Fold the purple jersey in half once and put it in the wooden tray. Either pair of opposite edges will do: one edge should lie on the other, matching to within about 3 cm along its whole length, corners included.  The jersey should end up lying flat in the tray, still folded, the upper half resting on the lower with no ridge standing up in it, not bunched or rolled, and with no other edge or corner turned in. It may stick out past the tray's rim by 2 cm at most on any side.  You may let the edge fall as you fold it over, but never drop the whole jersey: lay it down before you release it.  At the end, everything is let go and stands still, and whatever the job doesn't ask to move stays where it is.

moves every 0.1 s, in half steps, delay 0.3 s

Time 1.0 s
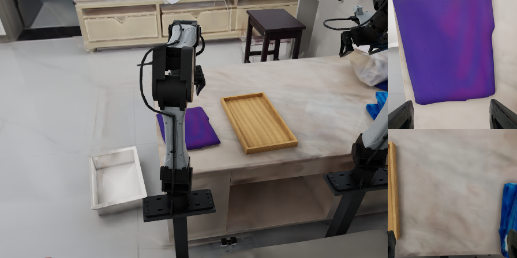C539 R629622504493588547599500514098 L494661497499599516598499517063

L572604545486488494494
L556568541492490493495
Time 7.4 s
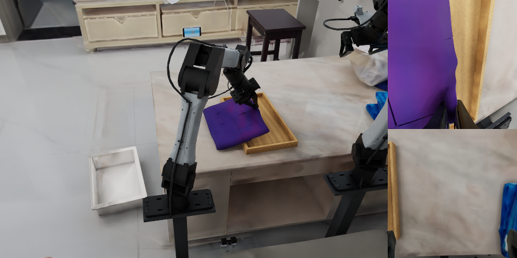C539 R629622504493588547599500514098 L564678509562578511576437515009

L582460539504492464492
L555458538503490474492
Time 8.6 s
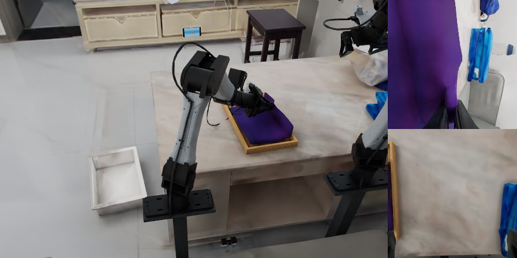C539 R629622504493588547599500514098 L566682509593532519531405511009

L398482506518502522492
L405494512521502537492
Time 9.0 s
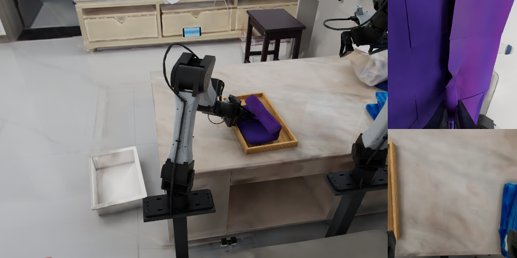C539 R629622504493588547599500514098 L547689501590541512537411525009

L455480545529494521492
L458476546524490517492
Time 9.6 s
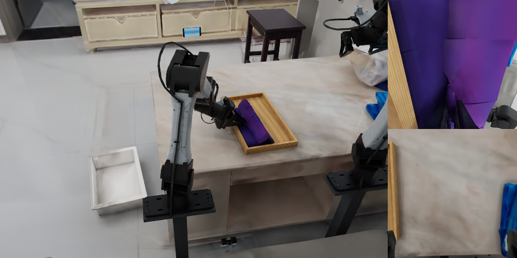C539 R629622504493588547599500514098 L544691500587549508548413515009

L464474545513484509492
L464476545513484509492
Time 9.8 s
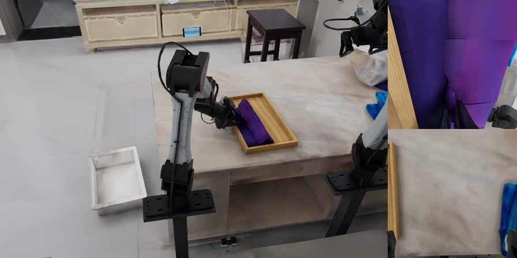C539 R629622504493588547599500514098 L544690500586550508548414514009

L467480541513484507492
L471492537509486509492
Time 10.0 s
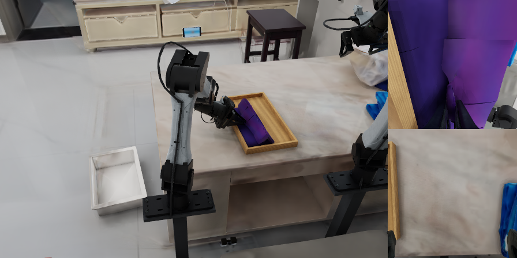C539 R629622504493588547599500514098 L543689500586550509548414513009

L476502532504488509492
L480506528504490509492
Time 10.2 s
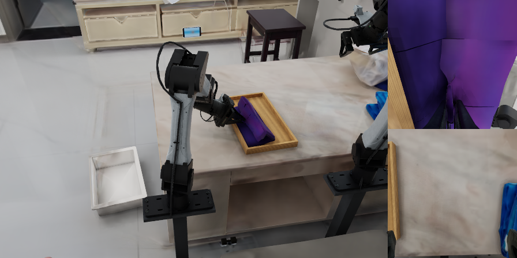C539 R629622504493588547599500514098 L543687501586549511548413512009

L486510521503490510492
L487512515502492508492
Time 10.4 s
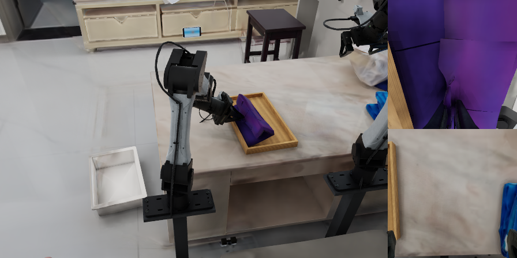C539 R629622504493588547599500514098 L541686503586549513548413512009

L489512514502492508492
L489512514502492508492
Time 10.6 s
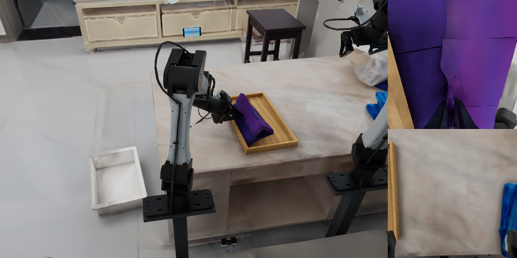C539 R629622504493588547599500514098 L541686503586549513548413512009

L489512514502492508492
L488512513502492508492
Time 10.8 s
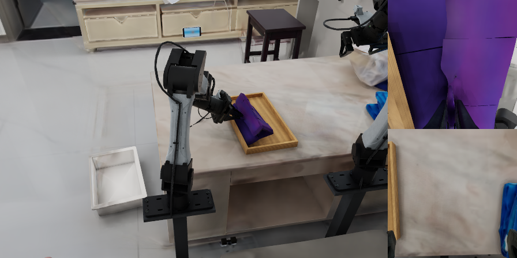C539 R629622504493588547599500514098 L541686503586549514548413512009

L488512513502492508492
L490512512500494509492
L490512512499494507492
L490512512501494506492
L490512512501494506492
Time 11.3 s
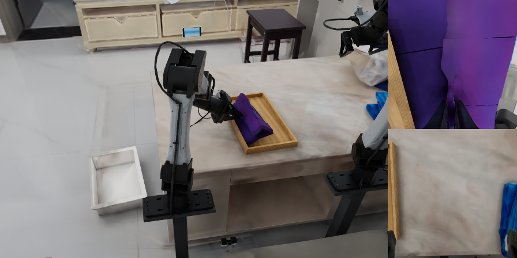C539 R629622504493588547599500514098 L541686503586550514548413512009

L490512512501494506492
L490512512501494506492
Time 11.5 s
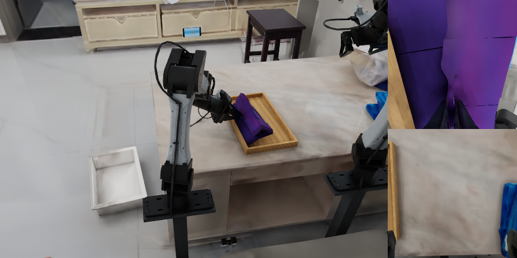C539 R629622504493588547599500514098 L541686503586550514549413512009

L490512512501494506492
L490514512498494514492
L492516511497494521492
L492520511496494540492
L492526511495494556492
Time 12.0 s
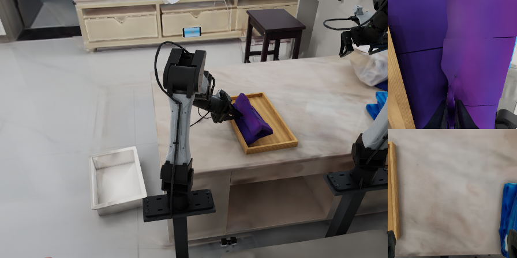C539 R629622504493588547599500514098 L541686503585550513549414512009

L491530513496494564492
L488534513497496566492
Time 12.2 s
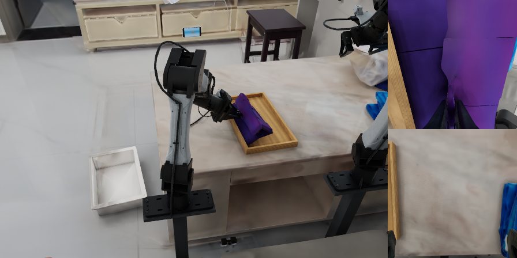C539 R629622504493588547599500514098 L540685503583555512554417514009

L486536512499496556492
L486540512498496546492
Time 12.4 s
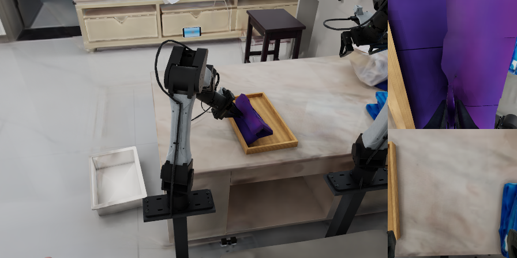C539 R629622504493588547599500514098 L541685503574567510565426516009

L503532501496500524492
L531514491497508504492
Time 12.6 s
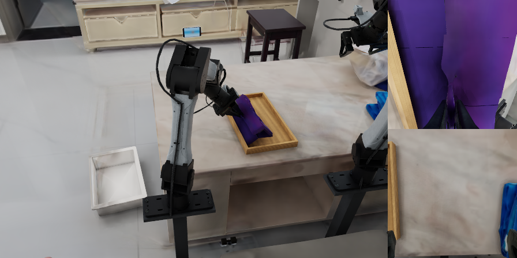C539 R629622504493588547599500514098 L536687505557581512579442520009

L540508487496510497492
L543508483495512494492
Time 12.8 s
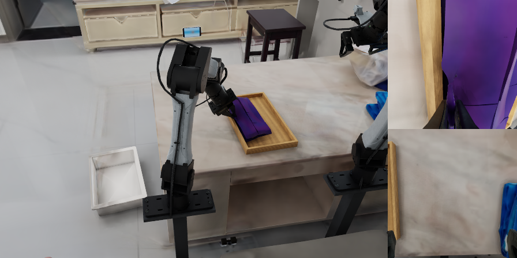C539 R629622504493588547599500514098 L533689507550586514583448522009

L545508482496514493492
L546508479496514491492
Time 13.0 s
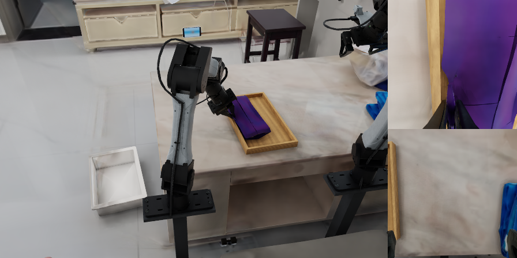C539 R629622504493588547599500514098 L533689507549586514583449522009

L539506480496512491492
L536504482496512491492
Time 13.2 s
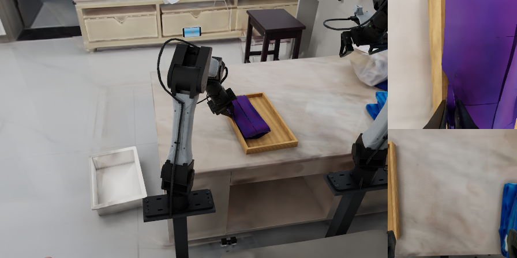C539 R629622504493588547599500514098 L533689508548586515583450523009

L528502484496508491492
L522500487496508491492
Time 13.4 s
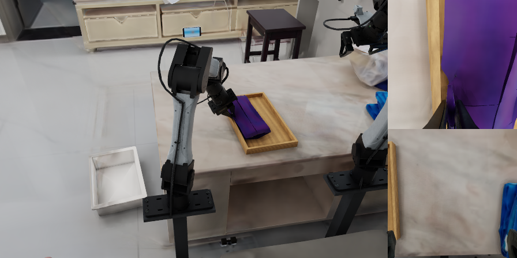C539 R629622504493588547599500514098 L534690507548587514584450521009

L516498487496506491492
L508496494499504494492
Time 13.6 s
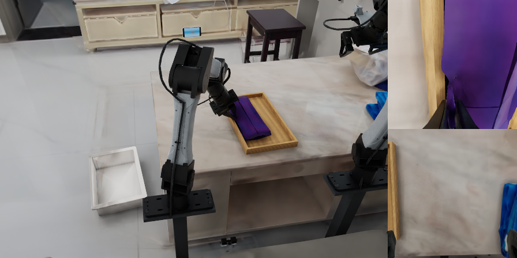C539 R629622504493588547599500514098 L535690507548587513584450521009

L504494496
L501496497
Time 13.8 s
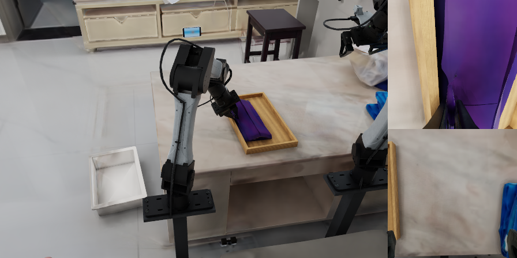C539 R629622504493588547599500514098 L537691506550586511583448520009

hold
hold
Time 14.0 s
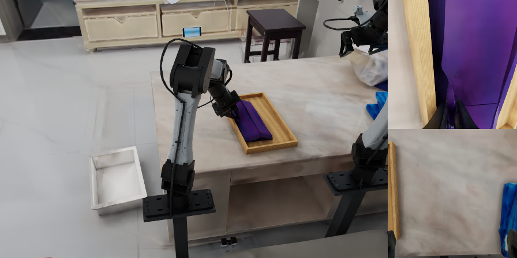C539 R629622504493588547599500514098 L537691505551585510583448520009

hold
hold
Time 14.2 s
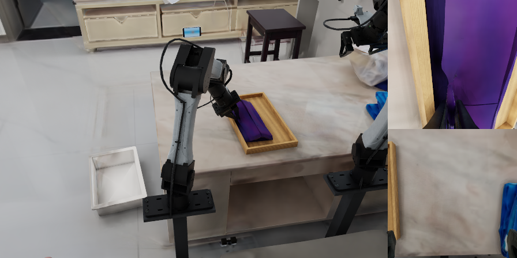C539 R629622504493588547599500514098 L538690505552585510583447520009

hold
hold
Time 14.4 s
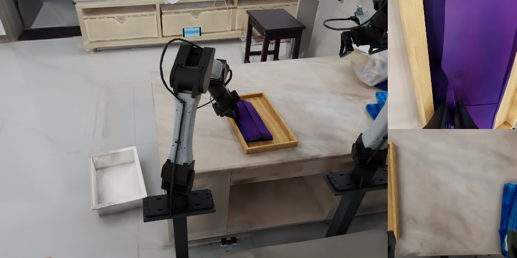C539 R629622504493588547599500514098 L538690505552585510583447519009

hold
hold
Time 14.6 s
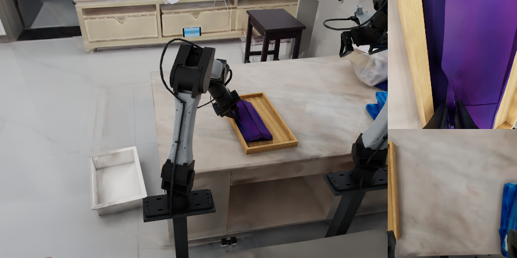C539 R629622504493588547599500514098 L538690505552585510583447519009

hold
hold
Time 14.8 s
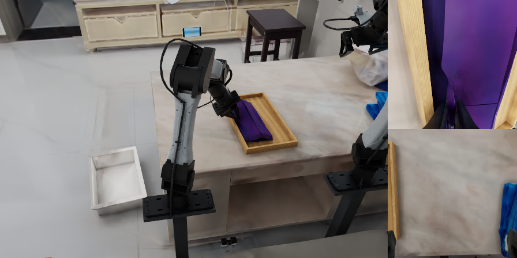C539 R629622504493588547599500514098 L538691505552585510583447519009

L498496501
L498496501
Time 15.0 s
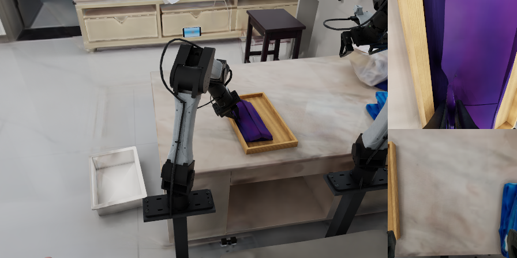C539 R629622504493588547599500514098 L538691505552585510583447519009

L498496501
L498496501
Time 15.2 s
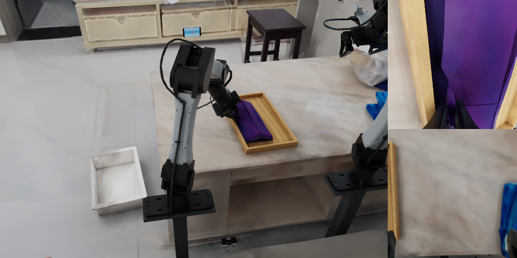C539 R629622504493588547599500514098 L538691505552585510583447519009

L498496501
hold
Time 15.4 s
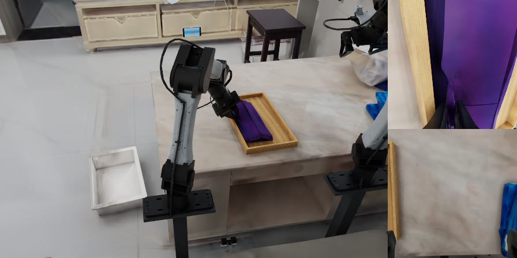C539 R629622504493588547599500514098 L538691505552585510583447519009

hold
hold
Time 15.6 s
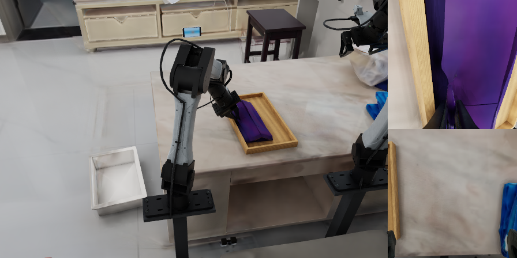C539 R629622504493588547599500514098 L538690505552585510583447519009

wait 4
L496498500498498501514
L491496500498498501513
L476484496499500503527
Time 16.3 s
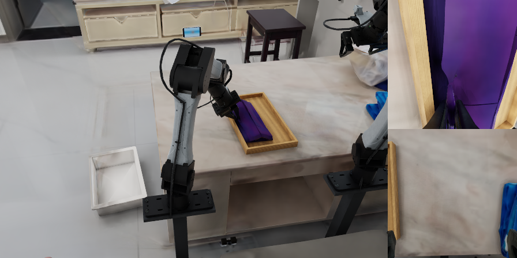C539 R629622504493588547599500514098 L538690505552585510583447519010

L462476495498500505517
L444450495499500512536
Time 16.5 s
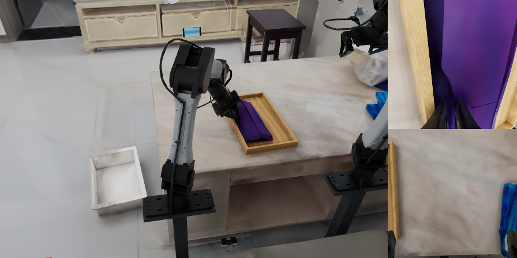C539 R629622504493588547599500514098 L538690505552585510583447519020

L431428501501500515528
L445406516506502517532
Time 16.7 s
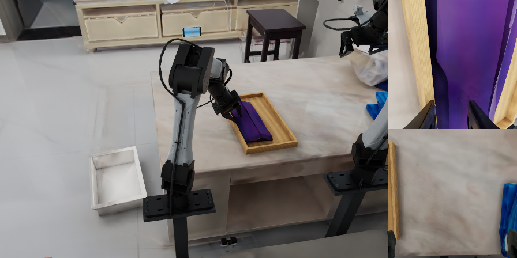C539 R629622504493588547599500514098 L536688503551586508583449520037

L462394530513502516519
L477418530513502513514
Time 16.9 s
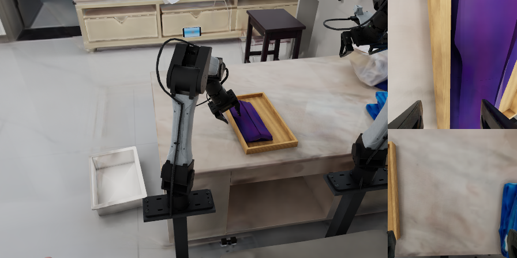C539 R629622504493588547599500514098 L529683499545589503586455524069

L484444526512502510506
L487472520508500507500
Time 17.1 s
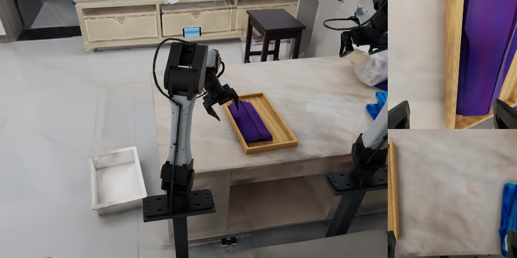C539 R629622504493588547599500514098 L527676500543590503588458522082

L492486520504500504500
L496490518
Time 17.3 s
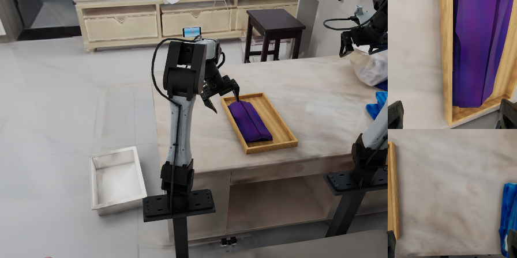C539 R629622504493588547599500514098 L525670501540592506589460521088

L497490517
L497494517
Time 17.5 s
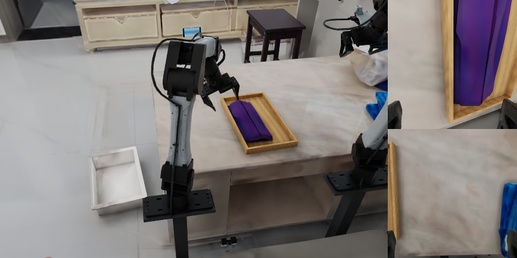C539 R629622504493588547599500514098 L525670501539592506590461521088

L499494516
L497498513
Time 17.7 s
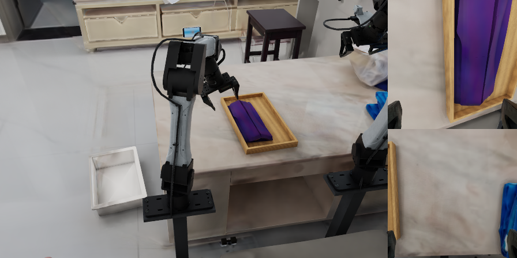C539 R629622504493588547599500514098 L525670501538592506590461521088

L497506508
L497510504
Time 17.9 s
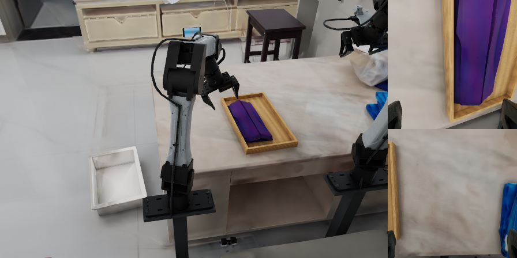C539 R629622504493588547599500514098 L525668502539592507590461520088

L497510504
L498510501
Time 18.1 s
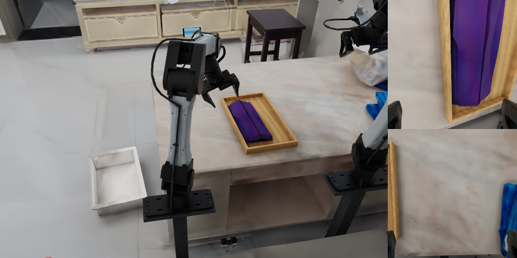C539 R629622504493588547599500514098 L525668502539592508590461520088

L500506500
hold
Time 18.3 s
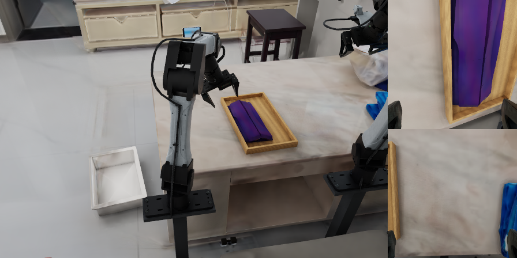C539 R629622504493588547599500514098 L525668502538592508590461520088

hold
hold
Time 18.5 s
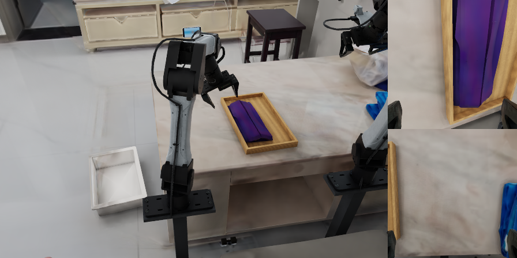C539 R629622504493588547599500514098 L524669503538592507590461520088

hold
hold
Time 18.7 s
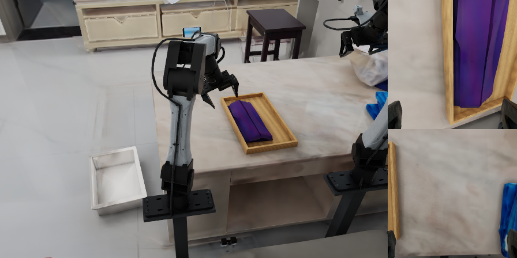C539 R629622504493588547599500514098 L524669503538592507590461520088

hold
hold
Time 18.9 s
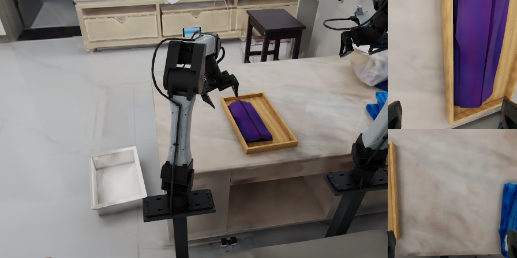C539 R629622504493588547599500514098 L524669502538592507590461520088

hold
hold
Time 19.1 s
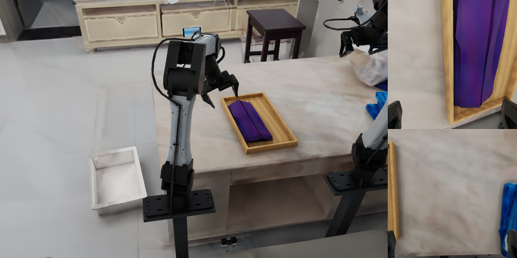C539 R629622504493588547599500514098 L524669502538592507590461520088

hold
hold
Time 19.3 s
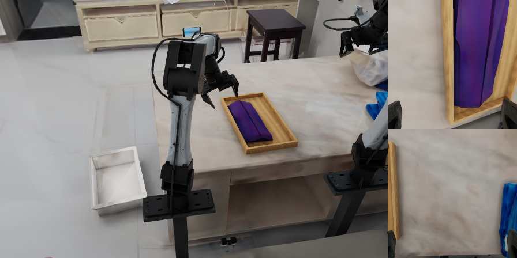C539 R629622504493588547599500514098 L524669502538592507590461520088

hold
hold
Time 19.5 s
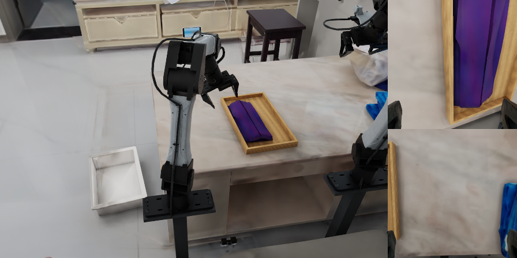C539 R629622504493588547599500514098 L524669503538592507590461520088

done
